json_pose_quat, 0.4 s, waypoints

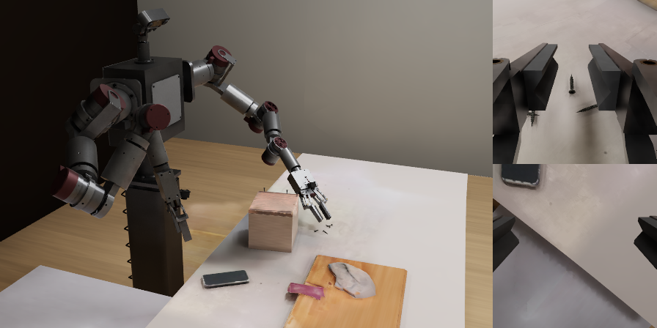R 313 -470 203, 29 -1 -96, 63 -75 20, 82. L 591 88 60, 64 -52 -56, -63 -78 0, 24. Camera 933 -1681 912, -32 88 -34, 94 34 0
{"right": {"position": [0.313, -0.470, 0.203], "rotation": [0.055, 0.926, 0.347, 0.138], "gripper": 0.082}, "left": {"position": [0.591, 0.088, 0.060], "rotation": [0.158, 0.834, -0.293, 0.440], "gripper": 0.024}}

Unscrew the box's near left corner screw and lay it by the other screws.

{"right": {"rotation": [0.055, 0.926, 0.348, 0.138]}, "left": {"position": [0.621, 0.114, 0.103], "rotation": [0.112, 0.847, -0.308, 0.418], "gripper": 0.025}}
